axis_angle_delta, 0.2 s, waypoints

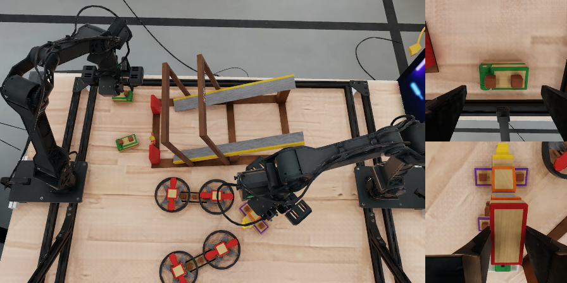R -59 -135 135, 1 0 -100, 77 64 0, 31. L 308 328 71, 0 0 -100, 0 100 0, 77. Camera -289 24 1029, 40 0 -92, 2 -100 1

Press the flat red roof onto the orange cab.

right position: 0.1 -0.1 -0.5; rotation: 0.06 -0.36 -0.93 0.5; gripper: 1.2
left position: 0.0 0.0 0.0; rotation: 0.16 -0.50 0.85 0.5; gripper: 7.7
